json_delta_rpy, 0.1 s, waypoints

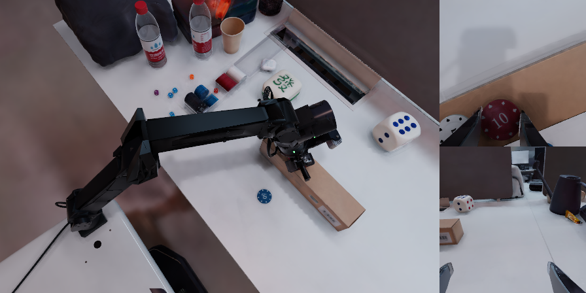R 247 -299 152, 100 3 -5, 3 -100 -3, 88. L 507 95 85, 35 -14 -93, -37 -93 0, 37. Camera 198 6 747, 24 31 -92, 79 -61 0

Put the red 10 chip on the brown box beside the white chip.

{"right": {"position": {"x": 0.0, "y": 0.0, "z": 0.1}}, "left": {"position": {"x": 0.3, "y": -0.1, "z": -2.4}, "rotation": {"roll": 0.0, "pitch": -0.1, "yaw": 0.3}, "grip": 0.58}}
